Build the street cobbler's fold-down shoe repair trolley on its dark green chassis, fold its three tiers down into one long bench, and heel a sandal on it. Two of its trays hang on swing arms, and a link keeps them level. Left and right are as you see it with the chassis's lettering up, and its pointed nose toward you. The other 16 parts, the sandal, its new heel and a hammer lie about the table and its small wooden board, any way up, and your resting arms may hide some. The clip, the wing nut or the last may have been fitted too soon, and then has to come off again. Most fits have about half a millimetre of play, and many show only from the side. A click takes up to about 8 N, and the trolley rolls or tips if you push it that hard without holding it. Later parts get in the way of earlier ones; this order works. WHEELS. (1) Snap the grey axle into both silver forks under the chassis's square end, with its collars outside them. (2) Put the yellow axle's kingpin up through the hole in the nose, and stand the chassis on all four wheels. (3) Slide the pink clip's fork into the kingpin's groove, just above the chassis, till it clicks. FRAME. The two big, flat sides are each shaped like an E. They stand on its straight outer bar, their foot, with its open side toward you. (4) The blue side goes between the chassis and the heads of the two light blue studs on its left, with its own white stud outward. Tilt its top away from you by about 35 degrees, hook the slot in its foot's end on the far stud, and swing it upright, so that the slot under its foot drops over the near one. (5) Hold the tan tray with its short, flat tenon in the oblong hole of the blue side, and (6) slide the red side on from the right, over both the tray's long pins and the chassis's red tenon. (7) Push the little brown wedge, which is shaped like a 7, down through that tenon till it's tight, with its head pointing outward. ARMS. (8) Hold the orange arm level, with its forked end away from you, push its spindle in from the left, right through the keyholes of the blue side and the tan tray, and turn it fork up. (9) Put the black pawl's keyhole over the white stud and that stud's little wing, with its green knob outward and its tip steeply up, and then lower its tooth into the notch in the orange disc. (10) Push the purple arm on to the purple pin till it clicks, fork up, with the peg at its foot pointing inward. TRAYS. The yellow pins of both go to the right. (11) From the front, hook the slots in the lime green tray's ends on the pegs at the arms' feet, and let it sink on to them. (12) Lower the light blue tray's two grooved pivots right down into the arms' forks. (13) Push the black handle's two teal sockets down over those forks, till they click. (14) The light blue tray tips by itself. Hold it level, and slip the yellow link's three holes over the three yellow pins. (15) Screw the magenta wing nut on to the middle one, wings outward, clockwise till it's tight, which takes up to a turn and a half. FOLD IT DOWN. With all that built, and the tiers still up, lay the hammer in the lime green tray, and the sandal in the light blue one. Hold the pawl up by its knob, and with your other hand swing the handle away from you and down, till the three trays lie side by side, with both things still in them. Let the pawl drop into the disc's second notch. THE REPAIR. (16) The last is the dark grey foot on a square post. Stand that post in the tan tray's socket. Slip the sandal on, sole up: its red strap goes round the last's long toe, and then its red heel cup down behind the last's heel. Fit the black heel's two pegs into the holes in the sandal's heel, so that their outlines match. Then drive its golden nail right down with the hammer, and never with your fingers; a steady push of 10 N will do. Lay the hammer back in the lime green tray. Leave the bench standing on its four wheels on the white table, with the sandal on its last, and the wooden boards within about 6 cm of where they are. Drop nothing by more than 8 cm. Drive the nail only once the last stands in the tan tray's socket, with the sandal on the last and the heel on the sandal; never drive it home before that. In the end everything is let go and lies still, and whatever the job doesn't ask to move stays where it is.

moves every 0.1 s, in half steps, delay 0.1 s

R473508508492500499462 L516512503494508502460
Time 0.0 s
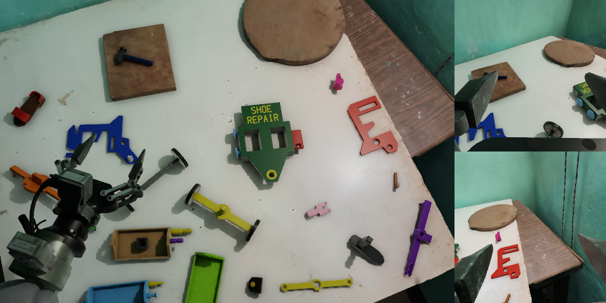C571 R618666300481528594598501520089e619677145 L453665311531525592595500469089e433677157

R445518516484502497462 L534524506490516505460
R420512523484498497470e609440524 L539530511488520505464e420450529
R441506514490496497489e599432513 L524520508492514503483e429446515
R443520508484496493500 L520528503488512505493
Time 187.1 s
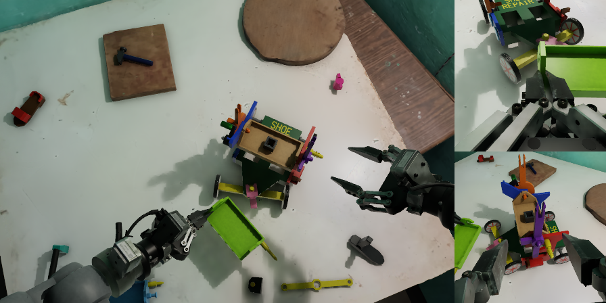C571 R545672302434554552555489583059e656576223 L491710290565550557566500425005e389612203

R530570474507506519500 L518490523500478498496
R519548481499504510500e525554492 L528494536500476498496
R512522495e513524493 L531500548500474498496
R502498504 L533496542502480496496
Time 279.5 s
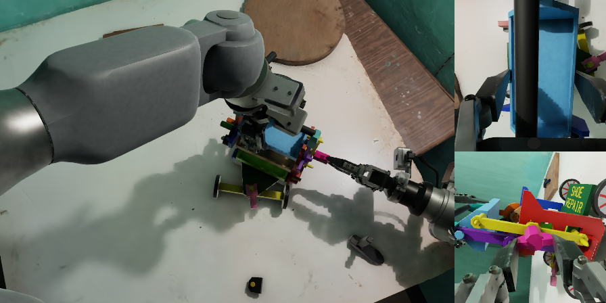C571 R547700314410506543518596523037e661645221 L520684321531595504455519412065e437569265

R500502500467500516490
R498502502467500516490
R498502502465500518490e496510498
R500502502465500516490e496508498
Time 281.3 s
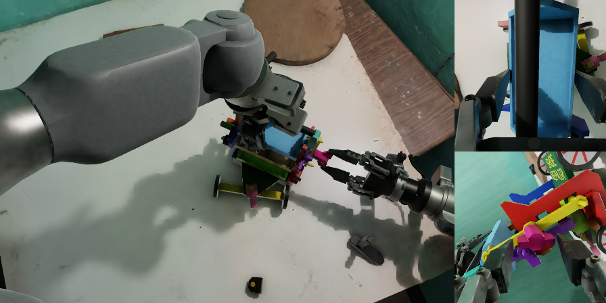C571 R546700314408505539487590459048e660647223 L520684321531595504455519412065e437569265

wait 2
R500500500541498483500
R500500500583496466500
R500496504595498460500
R500498504593498460500
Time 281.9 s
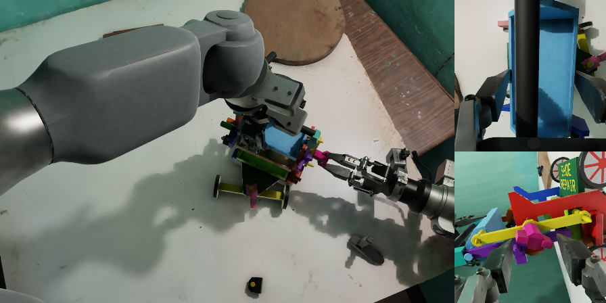C571 R546701314408506539505600498048e660647222 L520684321531595504455519412065e437569265

R498494500593496462500
R500496502595496460500e497518486
R500498502595496460500e497520484
R502494506595498462500
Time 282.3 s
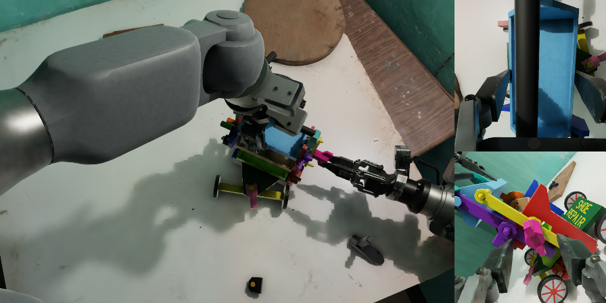C571 R545701313408505539531571563048e660649221 L520684321531595504455519412065e437569265

R502498504595498460500
R500496502595498460500
R498498502595496460500e497518486
R498494502593496460500e493526479
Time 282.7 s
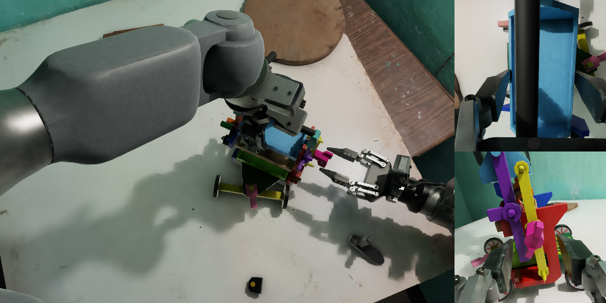C571 R546701314409505541541510591048e659650220 L520684321531595504455519412065e437569265

R502492506595498462500
R502492502595496462500
R500492502595496462500
R500492504601496461500e486538471
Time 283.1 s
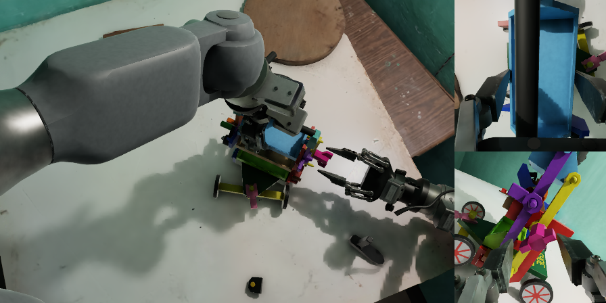C571 R545701314408505540526432569048e658655217 L520684321531595504455519412065e437569265

R500492502607496457500e486538471
R502492504613496456500e488530475
R502492500620494452500
R500490498622494450500
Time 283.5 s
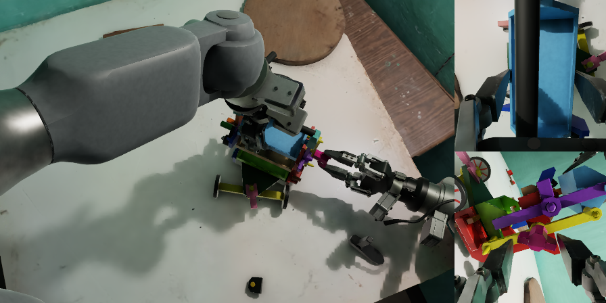C571 R545702314409505540501401514048e656659213 L520684321531595504455519412065e437569265

R496490496622492450500
R494490494616492452500
R496492496605492457500e496508494
R496492496597494461500e496510494
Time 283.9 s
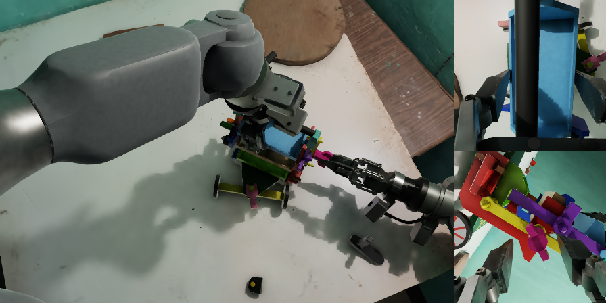C571 R545701314408505539469429437048e656660212 L520684321531595504455519412065e437569265

R500494502554498480500
R500496500512500497500
hold
hold
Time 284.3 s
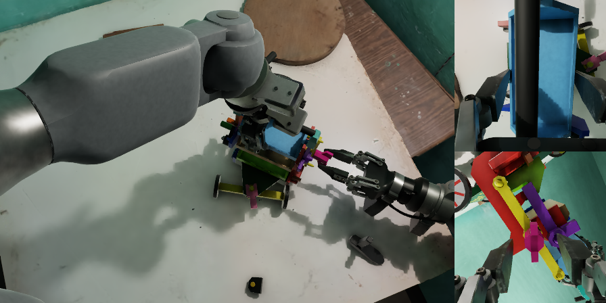C571 R545701314408504539463457417048e655661212 L520684321531595504455519412065e437569265

hold
hold
R500502500496502504489
R500502500493504508489
R500504500493504508492
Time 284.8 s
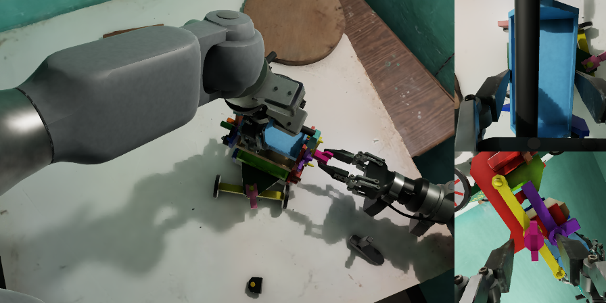C571 R544700314408502540463456418043e655662211 L520684321531595504455519412065e437569265

R502506502493506508500
R502502502496504506489
R500502500498502502489
R502500502500500500492
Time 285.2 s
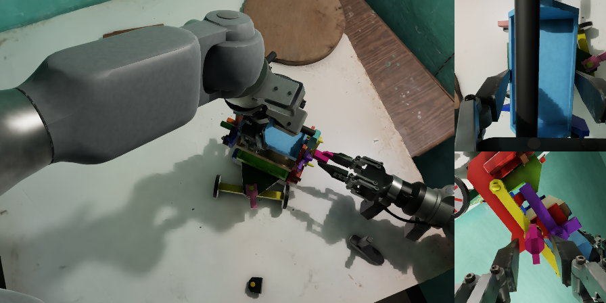C571 R544701314409500542463451421033e655663211 L520684321531595504455519412065e437569265

hold
hold
hold
hold
R500500500500500500472
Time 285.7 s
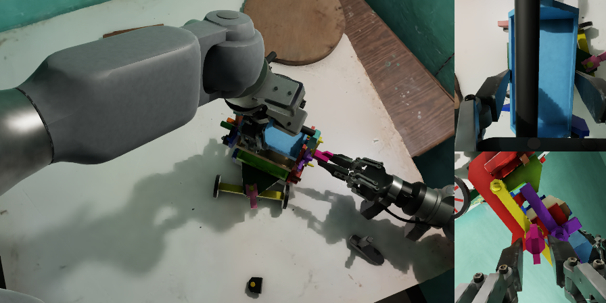C571 R545701314409500542463451421028e655663211 L520684321531595504455519412065e437569265

R500500500500500500472
R500500500500500500482
R500500500500500500483
R500500500500500500483
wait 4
R500500500490498501490
R500498500482496501490
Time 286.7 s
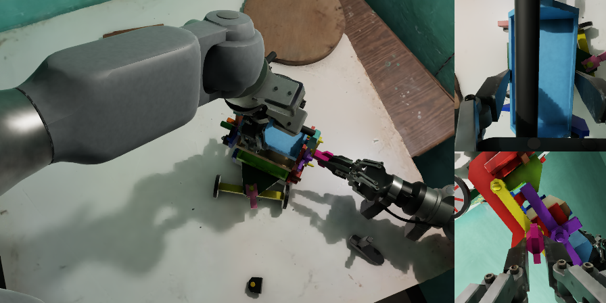C571 R544701315409500542464450421018e655663211 L520684321531595504455519412065e437569265

R502498500480494499490
R502498500480494499490
R500498500473496508490
R500498500467498514490
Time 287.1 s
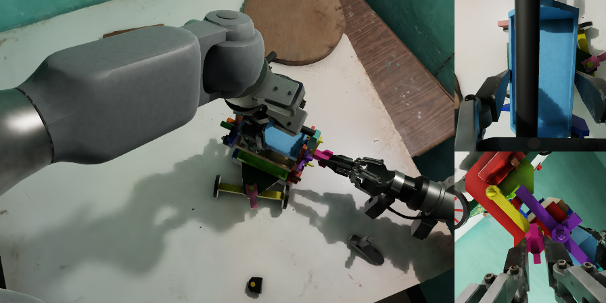C571 R545701315408506538467438429018e655661212 L520684321531595504455519412065e437569265

R500500500465500516490
R500500500465500516490
R498500500467500518490
R500500502467500518490
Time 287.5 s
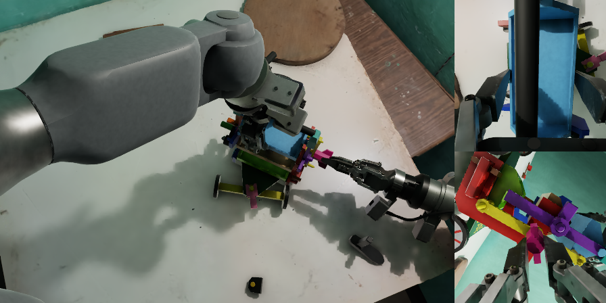C571 R545701314407504536476418448018e655662213 L520684321531595504455518412065e437569265

R500500502465500518490
R500500500465502516490
R500500500465502516490
R498500500465500516490
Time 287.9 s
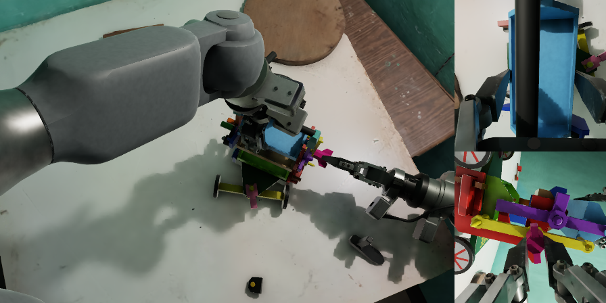C571 R544701315407502536487405472018e654663213 L520684321531595504455518412065e437569265

R498500500467500518490
R500500500467500518490
R500500500465500518490
R498500500465500516490e505486516
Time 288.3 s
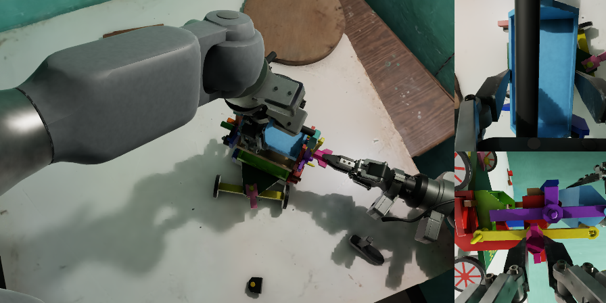C571 R544700315407499536499400497018e654664214 L520684321531595504455518412065e437569265

R498500500465500516490e509480519
R498502498467498516490
R500500498467498516490
R498500500465500516490
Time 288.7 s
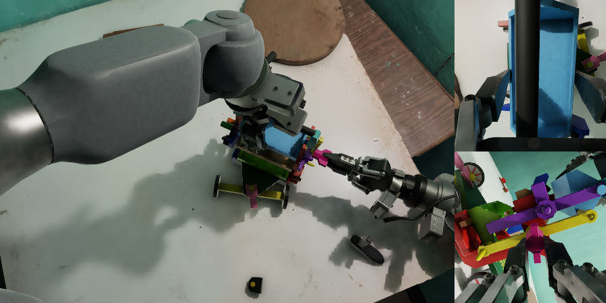C571 R544700315407497536512403523018e654661216 L520684321531595504455518412065e437569265

R498500500465500516490
R498500498465500516490e510470527
R500502498467500516490e517446547
R500502498467498516490
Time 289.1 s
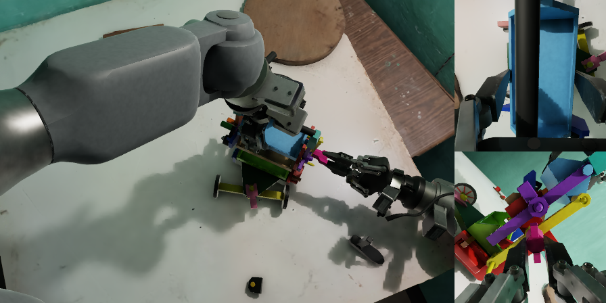C571 R544700315408495538524415547018e655658219 L520684321531595504455519412065e437569265

R498502498465502512490
R498502496480500505490
hold
hold
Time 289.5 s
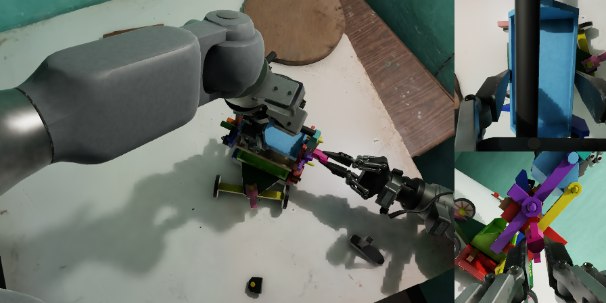C571 R544700315408495540530427561018e657650226 L520684321531595504455519412065e437569265

hold
hold
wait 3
R500500500486504503490
R500500500470508504490
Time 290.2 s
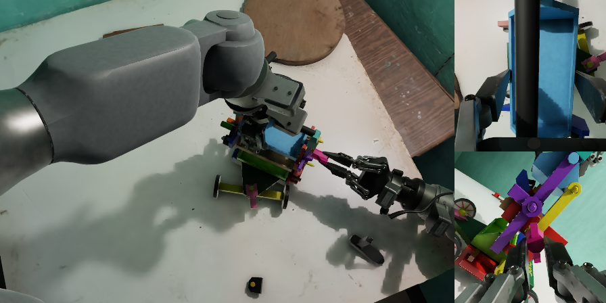C571 R544700315409496540531429563018e658649226 L520684321531595504455519412065e437569265

R500500498443504518490
R498500498421500535490
R498500498415500540490e500506496
R498500500411500542490e499516486
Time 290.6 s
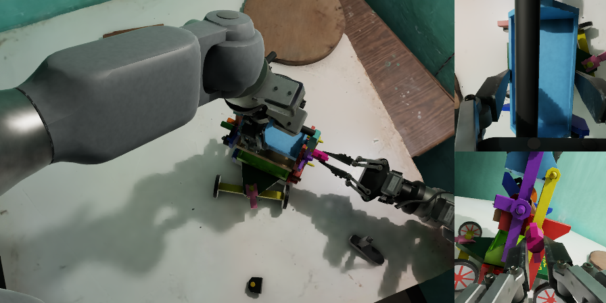C571 R544700315410500544542468585018e659646226 L520684321531595504455519412065e437569265

R498500500409500544490
R498500498413500542490
R498500500415500540490
R498500500415498540490e497520486
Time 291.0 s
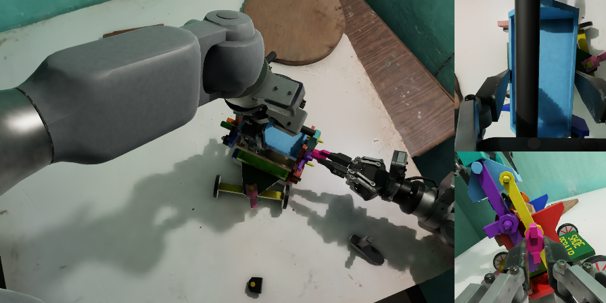C571 R544700315410501544541541582018e659648224 L520684321531595504455518412065e437569265

R498500498417498540490e497522482
R500502500415502542490
R498502500415500542490
R496502500415500540490
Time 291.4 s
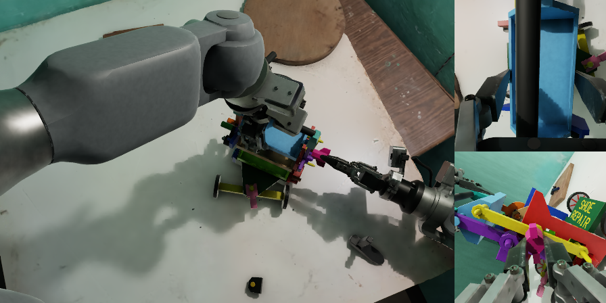C571 R544700315410501544519591538018e658650222 L520684321531595504455518412065e437569265

R496500500415500540490
R496500498415498540490e497514490
R496500498417498540490e497514490
R496500498417500540490
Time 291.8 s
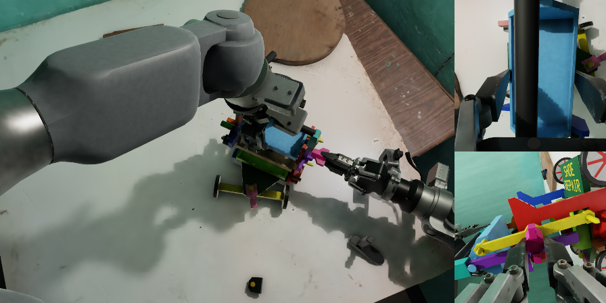C571 R543700316410501543489596475019e658653220 L520684321531595504456519412065e437569265

R496500498452500523490
R500498498477502514490e483550457
R502498498491502507490e498502496
Re513472521
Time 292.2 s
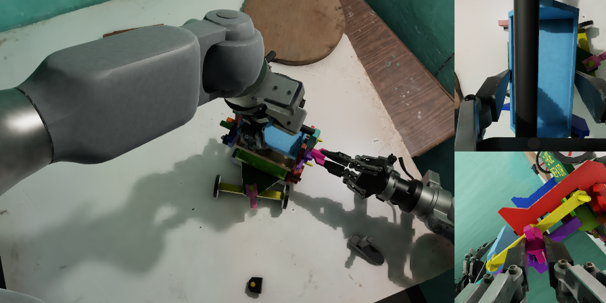C571 R543700316410501543477583450019e653665210 L519684321531595505456519412065e437569265

Re516468525
Re516470525
Re514470525
R500500498500500500490
R500502500
R498500500502500500530
R500500500502500500530
R500502500500500500525
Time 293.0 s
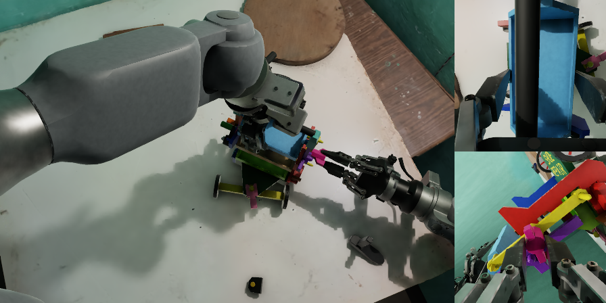C571 R543700316409500542477584450031e653666210 L519684321531595504455518412065e437569265

R502504500500500498509
hold
hold
hold
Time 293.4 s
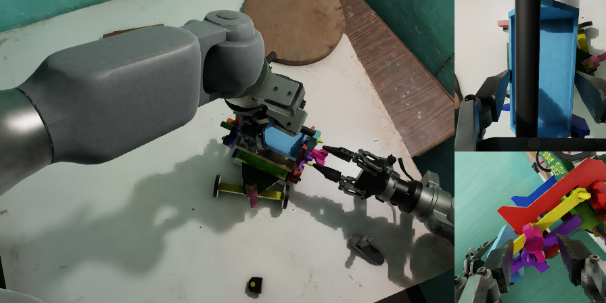C571 R543700316409500542477584450047e653666210 L519684321531595504455518412065e437569265

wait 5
L500498500
hold
L500498500500500500520
L500498500500500500520
L500498500500500500518
L500498500500500500507
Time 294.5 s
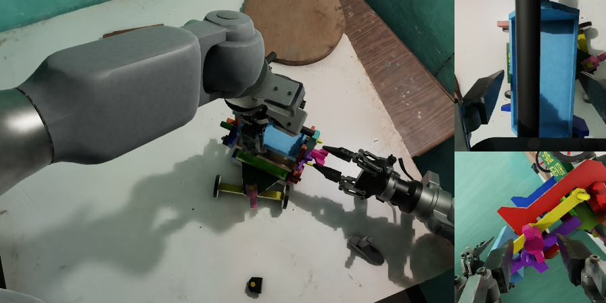C571 R543701316409501542477584450047e653666210 L519684320531595504455518412080e437569265

hold
hold
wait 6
R512500495515500493500 L496488500
R525500488529500486500 L492474499
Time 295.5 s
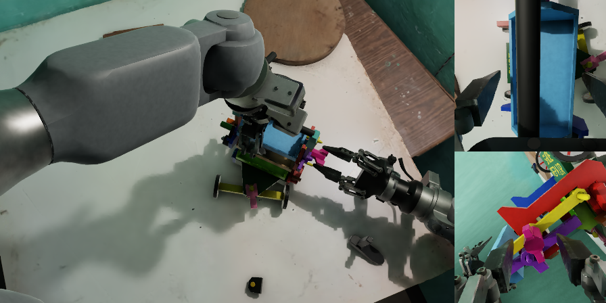C571 R543701315409501542479585452047e653665209 L519684320531595504455518412084e437569264

R537496481531500486500 L480454505
R542494477527500488500 L469440508502500500500
R536498478521500491500 L473446514
R519494485519500491500 L462464527506496502461
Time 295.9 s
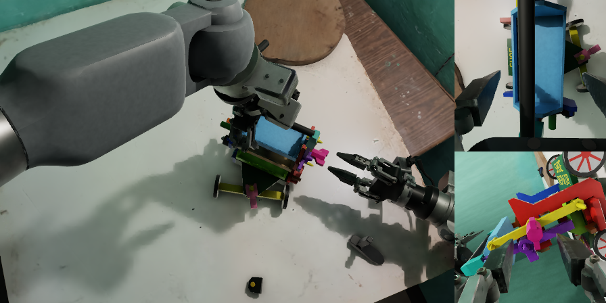C571 R551700312410501543488595471047e656661206 L515675320531595504455518412084e434566260

R507488490521500491500e516472505 L445478536508494503461
R505482492523500492500e517468509 L437480542508492503469
R499486490523498488500 L437486544506492504487
R494482494523498490500 L439490544508494505500
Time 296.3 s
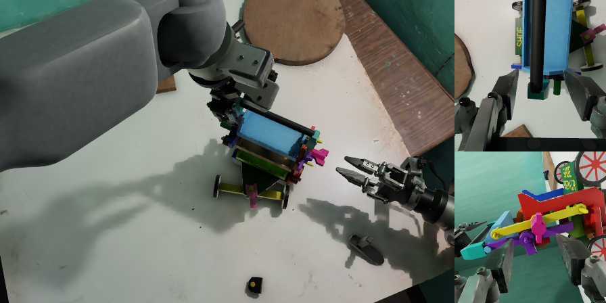C571 R553698311410501543495599487047e659657206 L505670327529595509458521412047e430565256

R494478494523498492500 L437492546508494503500
R496478496523500490500e510480505 L437498544506494502500
R496478496523500490500e512476505 L435504544506494504500
R495480492523498490500 L435510542508492505500e478518496
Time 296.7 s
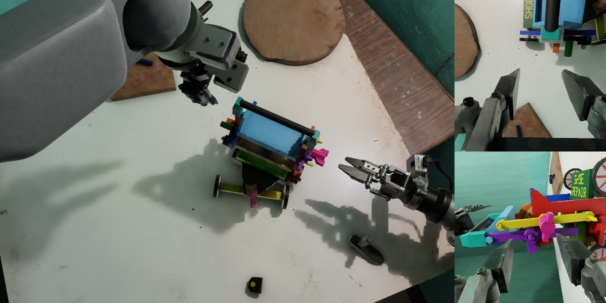C571 R553695310410501544503600504047e660654205 L493669335526596515460524411045e426566254

R494482494523498490500 L435516542506492504500e478522498
R494482494523498490500 L439520542506494502500
R494478496523500492500 L441520542506494502500
R496476496525500492500 L437524540506492502500
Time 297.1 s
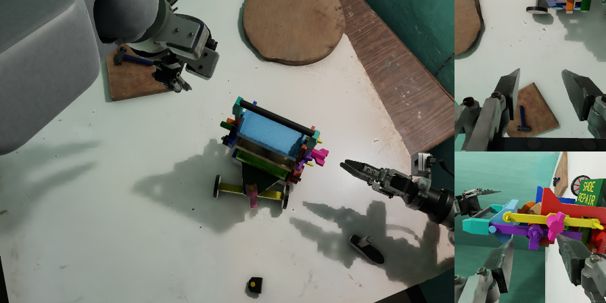C571 R553692309410502543512597521047e662652205 L481672344523595520463527411045e423570254

R494478494525498490500 L439528540506494504500
R496482494523500490500 L439530538506494504500
R496480494523500490500 L441532538506494502500
R494480494523498490500 L439534540506494502500
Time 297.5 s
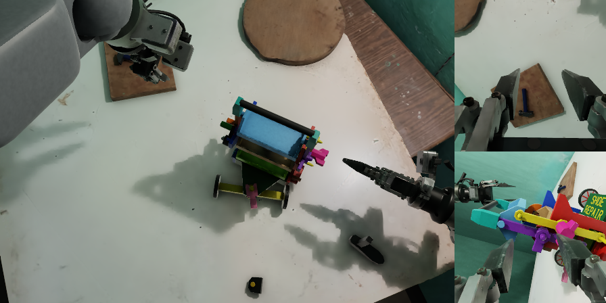C571 R553688309410501544520591538047e663650205 L470676351520595525466531411045e422573255

R494478494523498492500 L439536538506494504500
R496478496523500492500 L441538538506494504500
R496478496523500490500 L443542538504494502500
R496480494523498490500 L443542536504494502500
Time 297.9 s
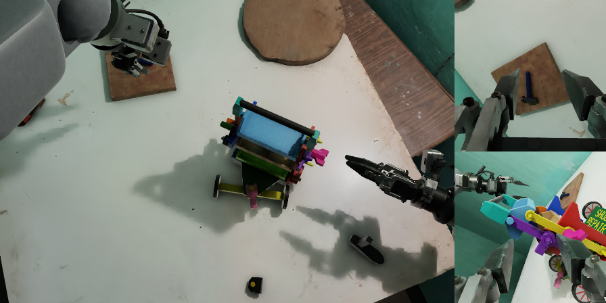C571 R552685308410501544526581552047e663648204 L459683359517594530469534411045e421577258

R496480494523498490500 L445546538506494504500
R496478496525500490500 L451548539506494504500
R494478496525500490500 L453552537504494504500
R494480494523500490500 L455552537504496504500
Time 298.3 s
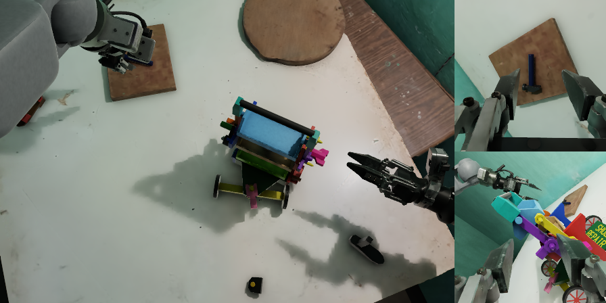C571 R552681308410501544533568565047e664646203 L449692367514593534472536411045e421583262

R496480494523500490500 L457554537504496502500
R496480494523498490500 L457554537504496502500
R496482496523498490500 L457554539504496504500
R496482498521500491500 L463548538504496504500
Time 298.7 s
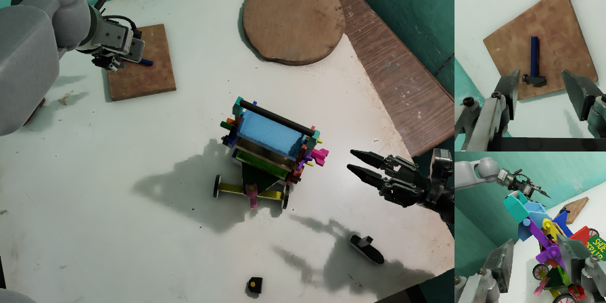C571 R552678307410501544537553576047e665644203 L441702374512592537473538412045e424590267

R496482498519500493500 L468542532
R496486496515500493500 L472534526502498502500
R498492498506500496500 L483518515
R496484496517498493500e499504492 L496506506
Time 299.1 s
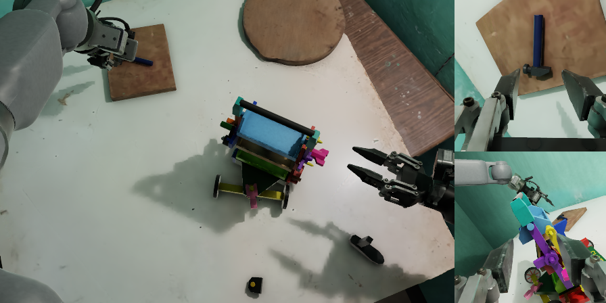C571 R552676307410501544540542581047e666643202 L435710380509592538474539412045e426597272

R496476494531498486500e501500490
R496480496521500493500
R496484496517500493500
R496486496521500489500
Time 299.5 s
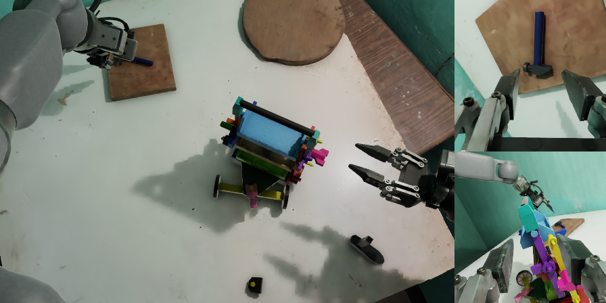C571 R551673306410500544542528586047e666643201 L435710380509592538474539412045e427597272

R494480494521500491500
R494482494521500491500
R496484494521498491500
R496484496519498491500
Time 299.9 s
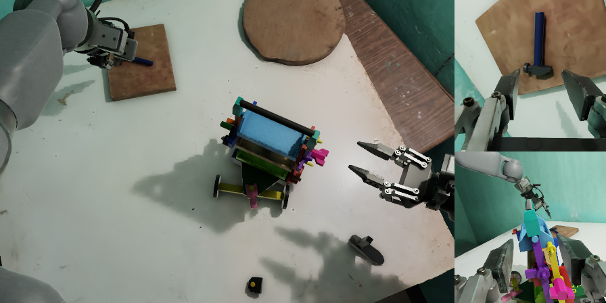C571 R551670305410500544544509589047e666641200 L435710380509592538474539412045e427597272

R498486498515500493500
R498488498508500497500
R496496498
R496498498
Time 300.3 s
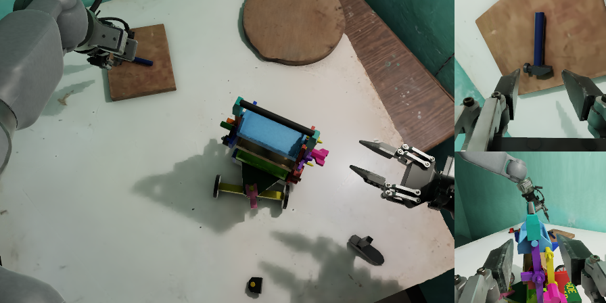C571 R551668305410500544544500590047e667639200 L435710380509592538474539412045e427597272

R496496498
R498496498
R498498500
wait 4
L501528510502498500472
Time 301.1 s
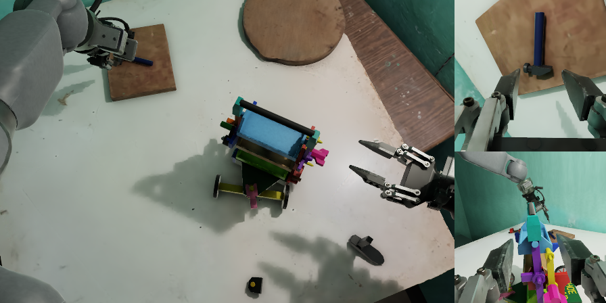C571 R551668305410500544544499590047e667639200 L435710380509592538474539412045e427597272

L503548520504498502472
L501548512502500502479
L497536514502500502493
L495530516
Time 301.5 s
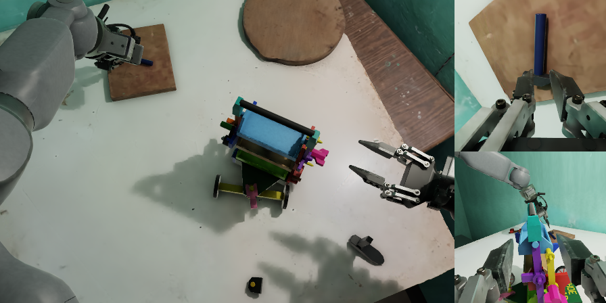C571 R551668305410500544544499590047e667640200 L436717383509591540474541412019e429602275

L501530512
L499520508
L497514508
L497514508
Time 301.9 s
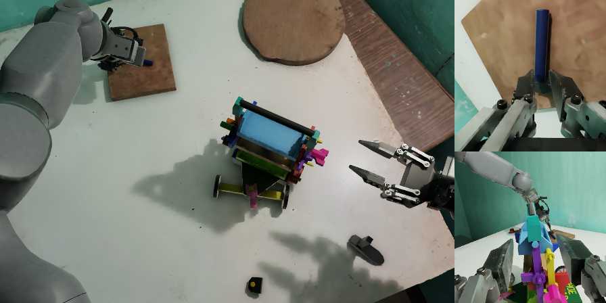C571 R551668305410500544544499590047e667640200 L436723386508591541474541413018e432607277

L500514506
L500512506
L500512506
L502512506
